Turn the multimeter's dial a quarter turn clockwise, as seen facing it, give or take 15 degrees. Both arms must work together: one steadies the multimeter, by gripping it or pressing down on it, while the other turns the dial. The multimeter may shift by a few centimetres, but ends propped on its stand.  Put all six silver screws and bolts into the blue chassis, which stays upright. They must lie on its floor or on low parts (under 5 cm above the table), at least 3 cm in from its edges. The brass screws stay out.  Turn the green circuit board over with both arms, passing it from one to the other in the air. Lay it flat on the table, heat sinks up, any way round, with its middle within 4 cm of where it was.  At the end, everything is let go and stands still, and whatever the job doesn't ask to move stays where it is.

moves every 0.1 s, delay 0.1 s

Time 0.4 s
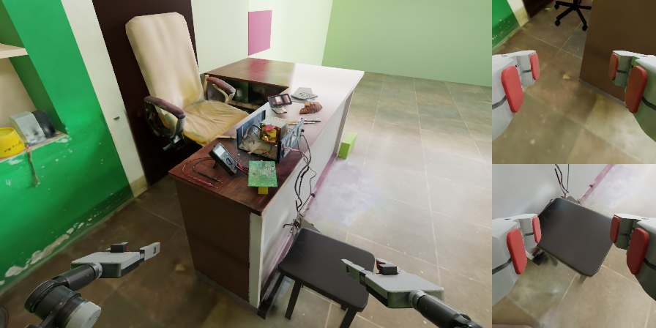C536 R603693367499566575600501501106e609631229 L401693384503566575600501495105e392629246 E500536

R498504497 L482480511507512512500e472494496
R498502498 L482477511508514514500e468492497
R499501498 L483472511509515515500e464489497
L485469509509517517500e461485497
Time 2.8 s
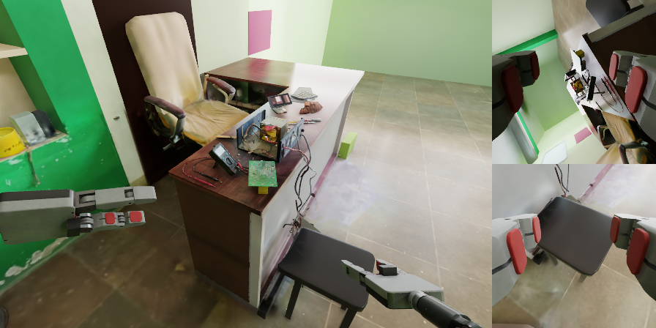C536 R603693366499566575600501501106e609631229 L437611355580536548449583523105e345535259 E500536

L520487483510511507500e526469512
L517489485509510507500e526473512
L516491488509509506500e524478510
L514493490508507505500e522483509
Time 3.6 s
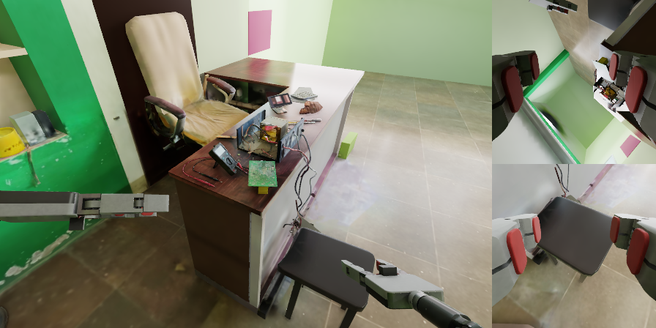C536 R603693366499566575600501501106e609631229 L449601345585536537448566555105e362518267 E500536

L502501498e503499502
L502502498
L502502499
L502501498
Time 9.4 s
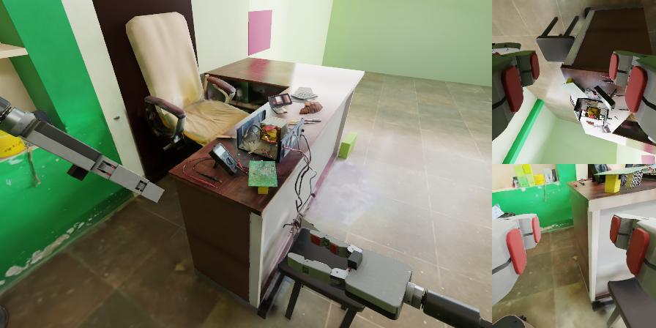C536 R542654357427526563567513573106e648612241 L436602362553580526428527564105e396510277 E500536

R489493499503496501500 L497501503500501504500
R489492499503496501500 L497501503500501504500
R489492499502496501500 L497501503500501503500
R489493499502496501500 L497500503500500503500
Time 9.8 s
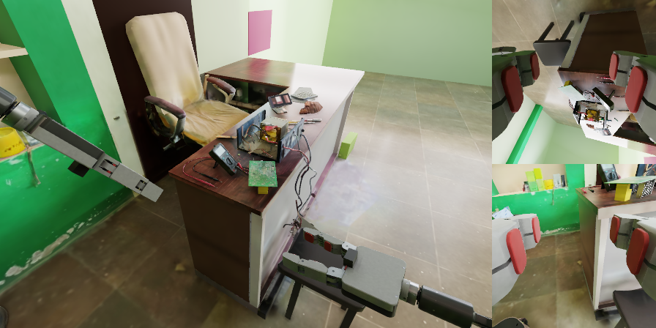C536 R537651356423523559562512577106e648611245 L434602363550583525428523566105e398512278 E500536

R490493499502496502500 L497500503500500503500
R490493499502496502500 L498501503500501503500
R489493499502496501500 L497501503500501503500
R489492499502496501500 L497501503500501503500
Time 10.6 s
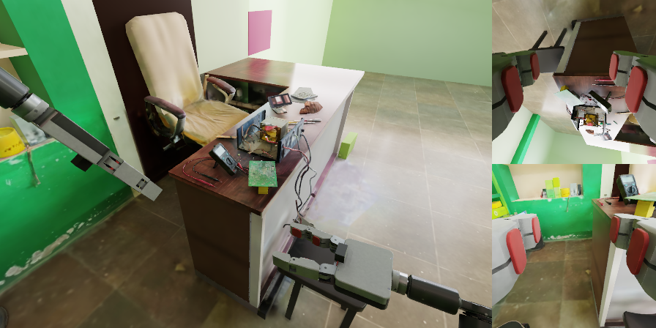C536 R528645354415516550551509585106e646609254 L433602366542587525428516567105e402515281 E500536

R489493499502496501500 L498501503499501503500
R489492499502496501500 L497502504499501503500
R489492499502496502500 L495503505500501504500
R489492499502496502500 L495503505500500504500
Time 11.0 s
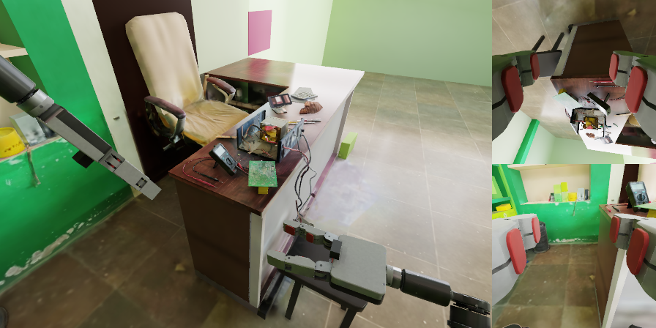C536 R523642354411512545546508588106e644609259 L431602367538590523428513569106e403518284 E500536

R489492499502496501500 L496502504500500503500
R489492499502496501500e492503507 L496502504500501503500
R488493498502496502500e490505506 L496503505500501503500
R487492498503496502500 L496503505500500503500
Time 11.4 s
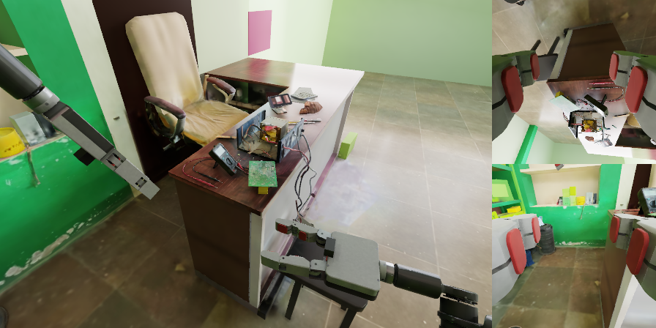C536 R518639352408509539540507592106e641609263 L429603369534591523428509569106e403522287 E500536

R489492499502497501500 L496502505500500503500
R491493499502497501500 L497501503500501503500
R492494499502497502500 L498501501500501503500
R492495499501497501500 L498500501
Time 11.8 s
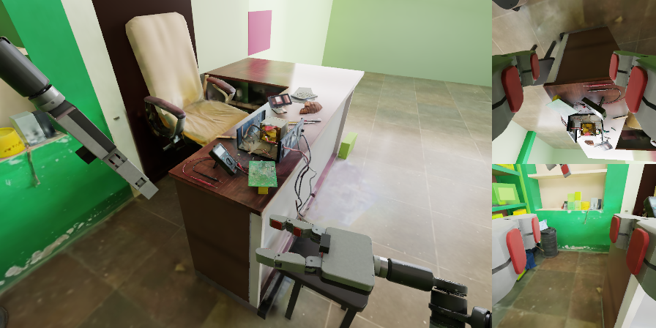C536 R514636352407505535535505593106e638609266 L428604371529593523429505570106e403527290 E500536

R492495499501497501500 L498499501500500502500
R493495500501498501500e490505503 L499499501e499512506
R494496500501498501500e491506501 L499500501500500502500e498511506
R495496500 L498501501
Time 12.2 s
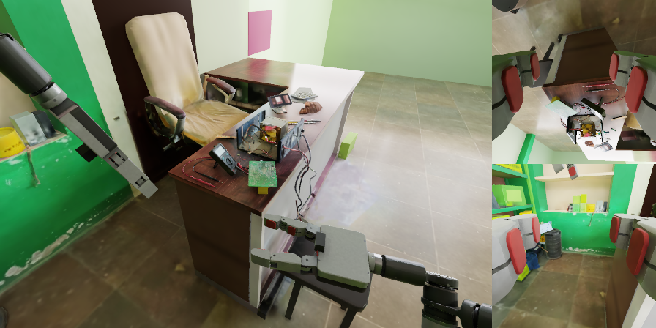C536 R510634351405504531531504595106e635610269 L428603371527594523429503570105e403530292 E500536

R495497500501498500500 L500500501500501501500
R496497499 L499500501
R497496501501499501500 L499500501499500502500
R496498499e487497502
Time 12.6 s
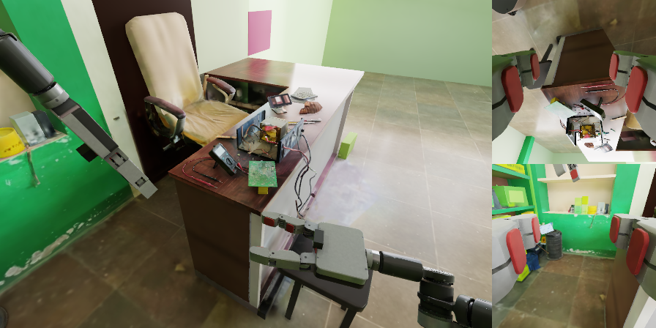C536 R509633352404503529529503596106e633610270 L427604371525594523429502570105e403531293 E500536

R497498501500499500500e492499500 L500497500e503499502
R498496501
R498498500 L499502501500500502500
R497498499501499500500 L500502501
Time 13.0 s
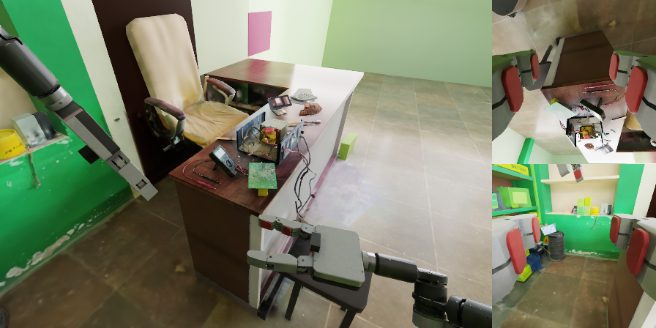C535 R509630354404502527527503596106e631606275 L428600375524594523429501570105e405527297 E500536

R497498500
R498498500 L499500500
R498497500500499501500 L499499500500501501500
R498498500
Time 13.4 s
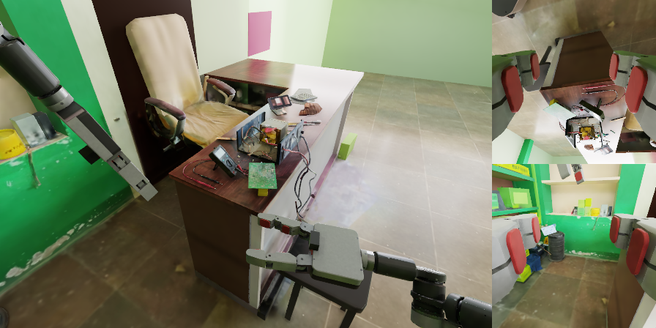C535 R508629355403501526526502597106e630606276 L428600375523595523429501570105e405527297 E500536

R498499500 L500500501
R498498499501499500500 L499499501499500501500
R498498499
R498498501e498506500 L500498500500501501500e505504500
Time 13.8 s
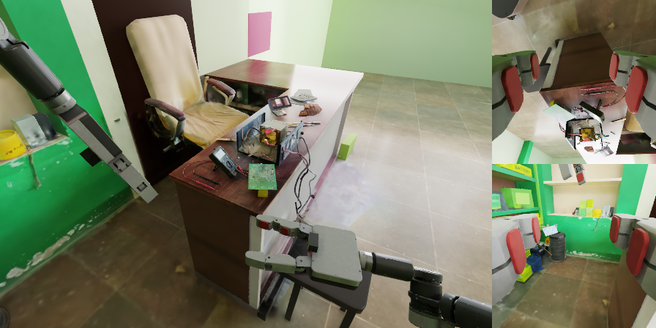C535 R503635354403501525525501597106e624611276 L424607375523595522429501571105e401533297 E500536

R497498500501499501500e493502501 Le506502502
R499498501e495499503 L497503501
L500503498
hold
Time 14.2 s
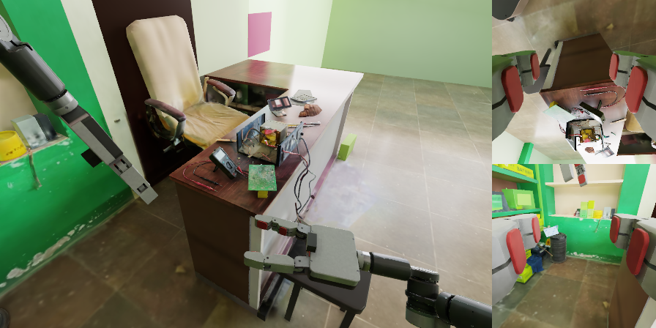C535 R502635353403500524524501597106e622612276 L424608375522595521430500571105e402534298 E500536

hold
hold
B504497501
B507493503
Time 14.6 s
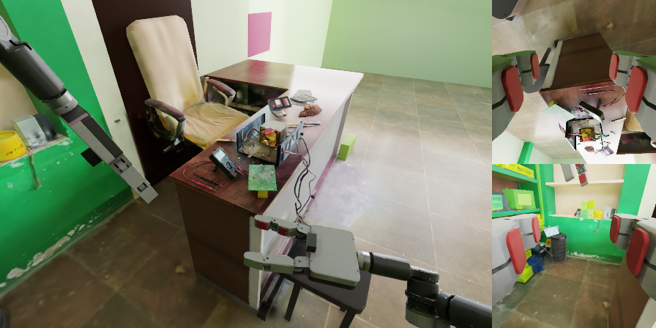C535 R502635353403500524524501597106e622612277 L423607375522595522430500571105e402534298 E500536

B511490504
B513487504
B514487504
B514486504
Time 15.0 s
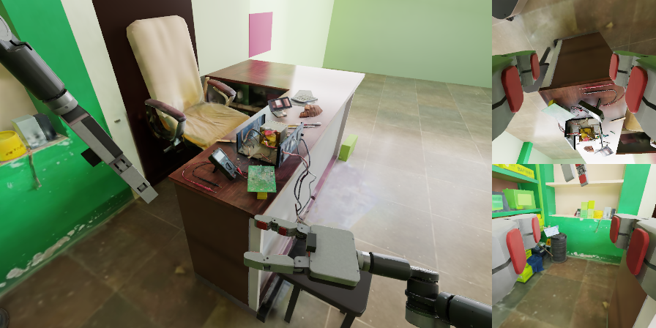C535 R504634353403500525525501597106e622611274 L426606376522595522431500572105e404533298 E500536

B513486505
B513486505
B513487505
B513487505
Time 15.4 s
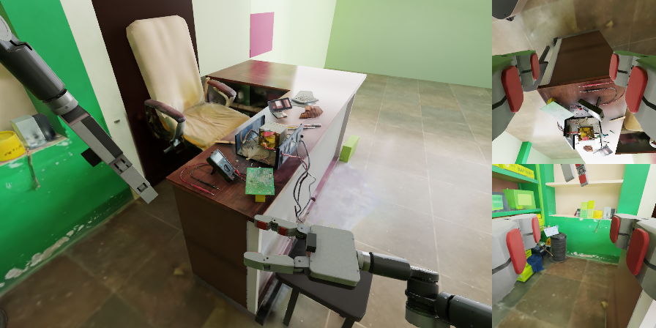C535 R506634352403500525525501597106e625610274 L428606375522595522430500572105e406532297 E500536

B514487505
B514487505
B514486505
B513486505
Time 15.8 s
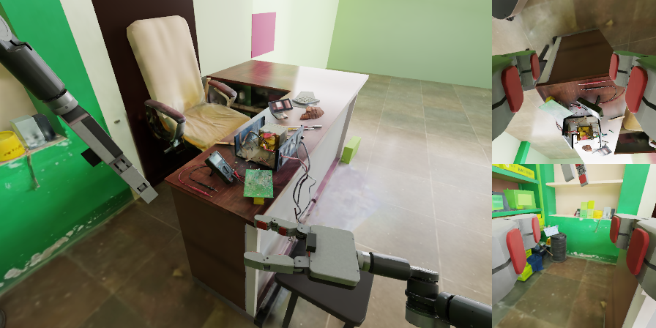C536 R507633352403500525525501597106e626610273 L429606375522595522431500572105e407532298 E500536

B513486505
B513486505
B513487504
B514487504
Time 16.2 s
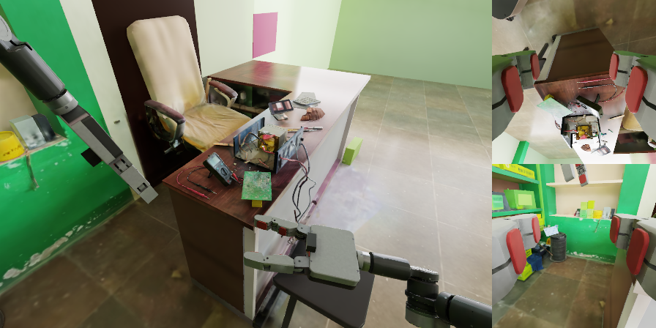C536 R506641352403500524524501597106e625618275 L427614374522595522430500571105e406540296 E500536

B514487505
B514487505
B513486505
B513486505
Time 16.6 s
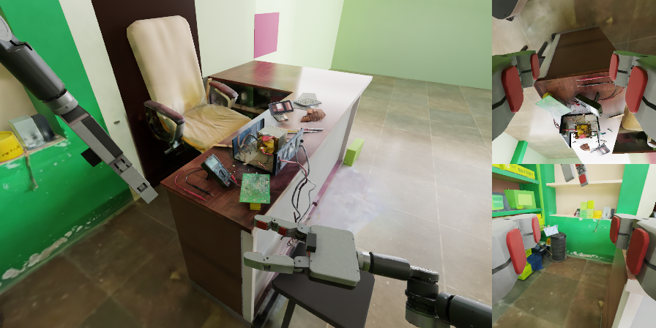C535 R507631351403500524524501597106e627608274 L429604373522595522430500571105e408530296 E500536

B513486505
B513486505
B514487505
B514487504
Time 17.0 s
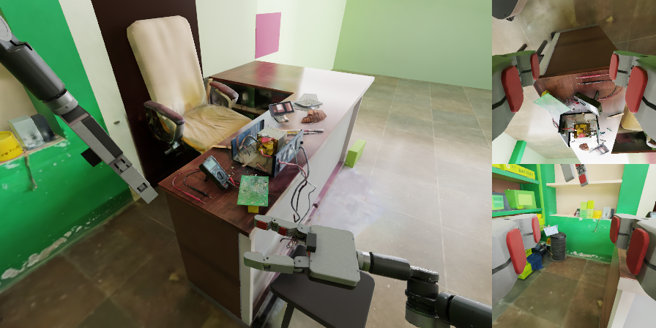C535 R507632354403500524524501597106e627609277 L428605375522595522429500571105e408531298 E500536

B514487504
B513486505
B513486505
B513486505
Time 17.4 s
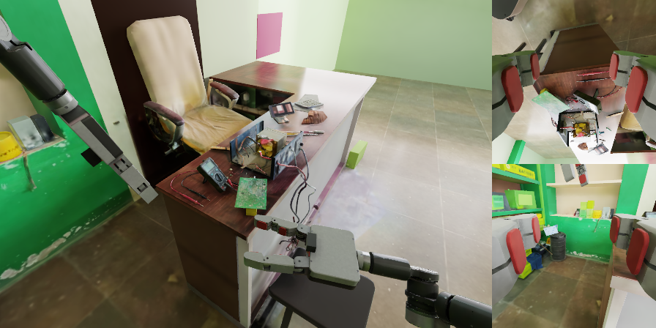C534 R506632357403500524524501597106e626609280 L427605378522595522429500571105e406531301 E500536

B513487505
B513487505
B513487505
B514486505
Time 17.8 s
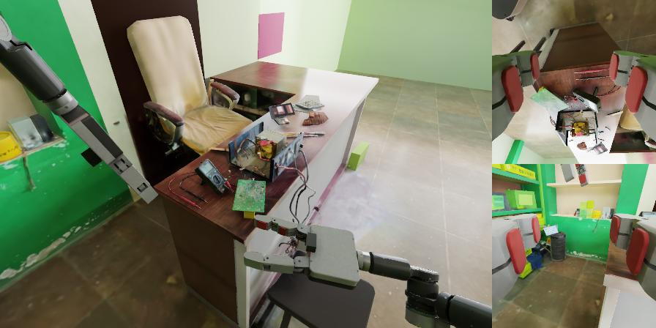C535 R506637352403500524524501597106e626613275 L427609373522595522429500571105e407535295 E500536

B514486504
B514486505
B513486505
B513487505
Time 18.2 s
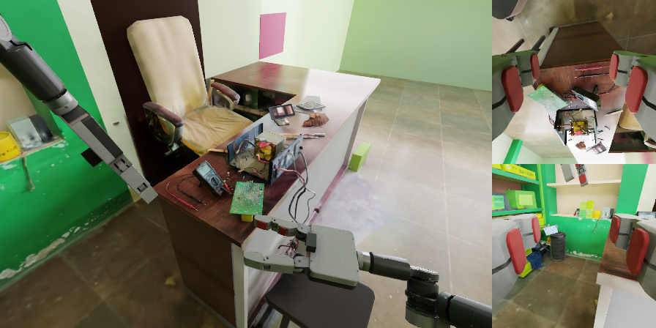C535 R510633354403500524524501597106e630610278 L431606376522595522429500571105e411532298 E500536

B513487505
B513487505
B514486505
B514486505
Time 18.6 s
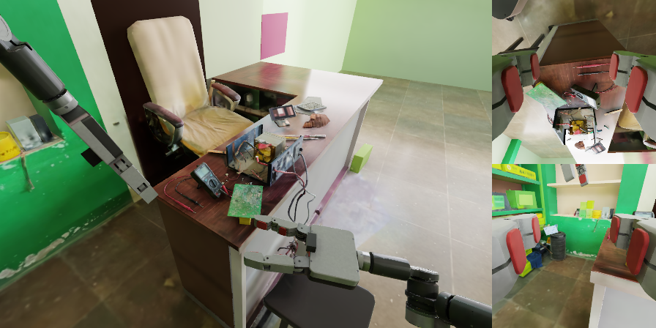C535 R505634352403500525525501597106e624611275 L427607375522595522430500571105e405533297 E500536

B514486504
B513486504
B513487505
B513487505
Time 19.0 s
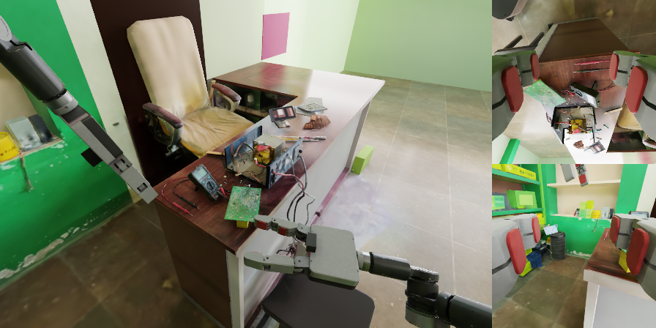C535 R506633352403500524524501597106e626609276 L427605373522595522429500571105e406532296 E500536

B513487505
B513487505
B513486505
B513486504
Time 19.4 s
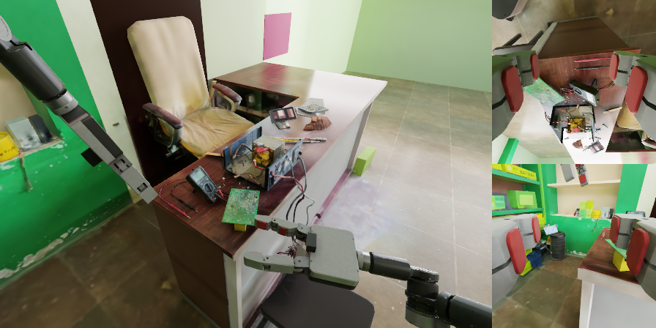C536 R505635352403500524524501597106e625611276 L426607373522595522429500571105e406533296 E500536

B514486505
B514486505
B514487505
B513487505
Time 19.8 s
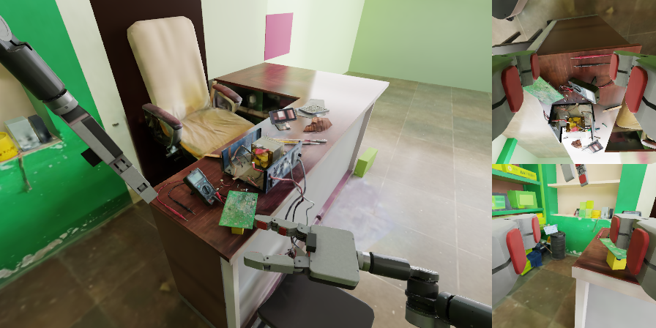C535 R507634353403500524524501597106e627610276 L428606374522595522429500571105e408533297 E500536

B513487505
B513486505
B513486504
B513486504
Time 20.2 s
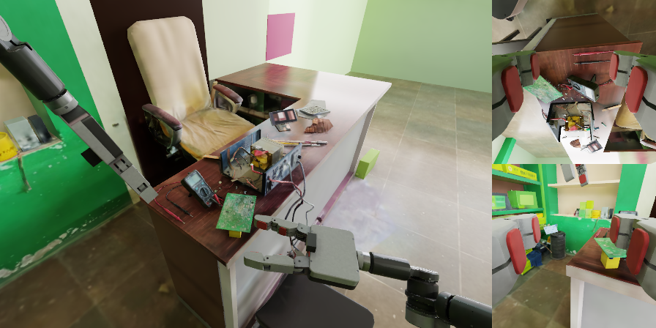C535 R505633352403500524524501597106e625609275 L426605374522595522430500571105e406532297 E500536

B513486505
B513487505
B514487505
B514487505
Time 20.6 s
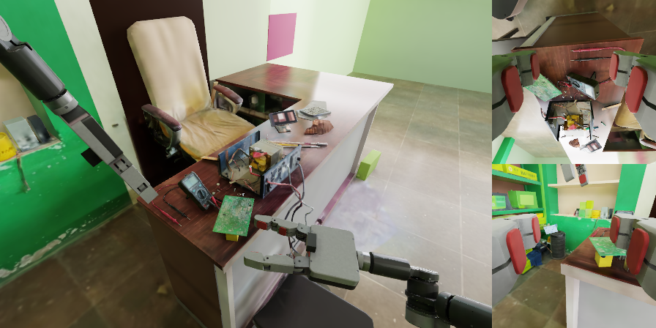C535 R507636350403500524524501597106e627612274 L429608372522595522430500571105e408535295 E500536

B514486505
B513486505
B513486505
B513486505
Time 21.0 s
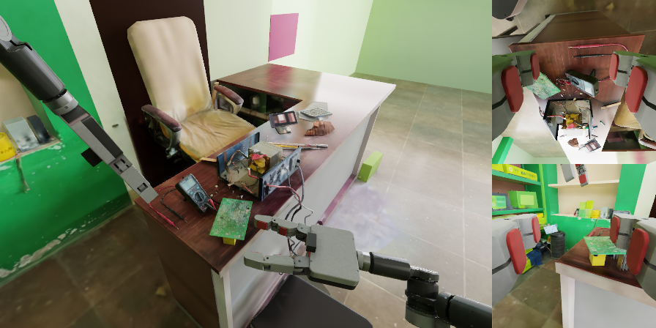C535 R505632353403500525525501597106e624609275 L427605375522595522430500571105e405531297 E500536

B513487504
B513487504
B513487505
B513486505
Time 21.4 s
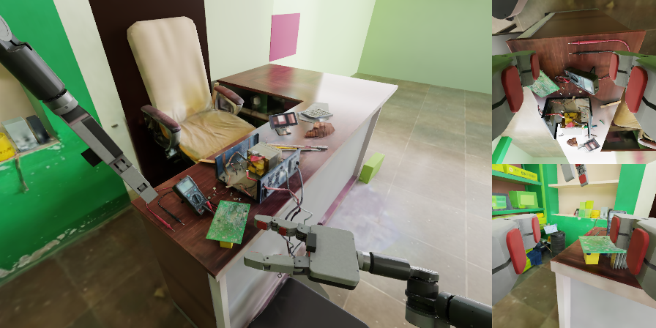C535 R506633353403500525525501597106e624610275 L427606376522595522431500572105e405532299 E500536

B514486505
B514486505
B514486505
B513487505
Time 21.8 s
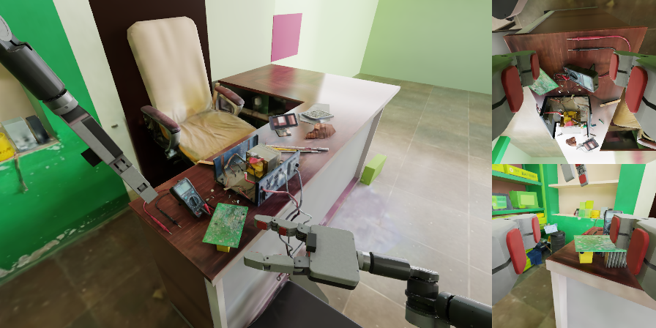C536 R507635351403500524524501597106e627611274 L429607373522595522430500571105e408534296 E500536

B513487505
B513487504
B513486504
B513486505
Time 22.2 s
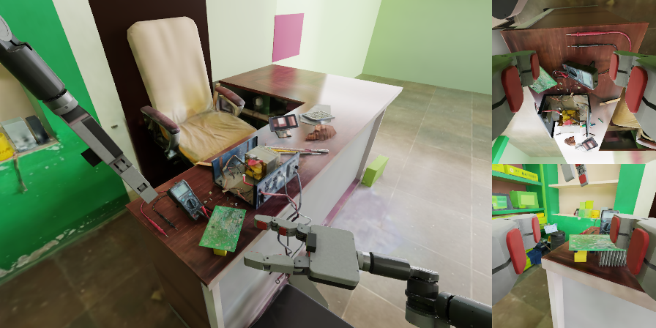C535 R505635352403500524524501597106e624611275 L426607374522595522430500571105e405533296 E500536

B513486505
B513486505
B513487505
B514487505
